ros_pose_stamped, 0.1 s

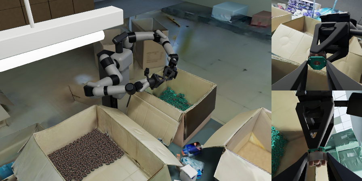R 471 -153 1207, 51 85 -15, 42 -9 90, 29. L 475 -127 1205, -7 -99 -12, -97 4 25, 28. Base. Camera 958 -1471 2072, -39 73 -56, 88 47 0
right_pose: {position: {x: 0.4709, y: -0.1532, z: 1.2066}, orientation: {x: 0.348, y: 0.674, z: 0.650, w: 0.039}}
right_gripper: {position: 0.0289}
left_pose: {position: {x: 0.4750, y: -0.1273, z: 1.2046}, orientation: {x: 0.576, y: -0.477, z: 0.386, w: 0.540}}
left_gripper: {position: 0.0285}
base: {forward: 0.0000, left: 0.0000, turn_left: 0.000}

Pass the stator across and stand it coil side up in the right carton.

right_pose: {position: {x: 0.4708, y: -0.1532, z: 1.2066}, orientation: {x: 0.348, y: 0.674, z: 0.651, w: 0.038}}
right_gripper: {position: 0.0234}
left_pose: {position: {x: 0.4751, y: -0.1275, z: 1.2056}, orientation: {x: 0.576, y: -0.477, z: 0.386, w: 0.540}}
left_gripper: {position: 0.0407}
base: {forward: -0.0002, left: 0.0001, turn_left: -0.001}
